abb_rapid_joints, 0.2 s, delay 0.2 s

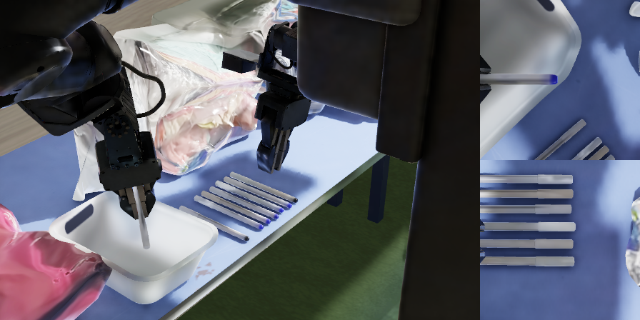R joints -8 -43 67 -126 -106 18 -74, 157 -43 68, 8 20 -98, 1 -98 -20, 16. L joints -17 82 -60 -137 81 46 23, 196 231 105, 14 -28 -95, -65 -75 12, 8. Camera -499 881 724, 53 -68 -50, -79 -62 0
T_ROB_R: MoveAbsJ [-7.7,-43.1,66.7,-125.8,-105.5,18.4,-73.8], vmax, fine, tool0;
T_ROB_R: g_MoveTo 15.7;
T_ROB_L: MoveAbsJ [-16.8,81.7,-60.4,-136.9,80.5,45.9,22.6], vmax, fine, tool0;
T_ROB_L: g_MoveTo 7.9;

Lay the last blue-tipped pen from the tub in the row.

T_ROB_R: MoveAbsJ [-7.4,-43.5,66.6,-126.0,-105.4,18.3,-73.4], vmax, fine, tool0;
T_ROB_R: g_MoveTo 12.6;
T_ROB_L: g_MoveTo 0.0;
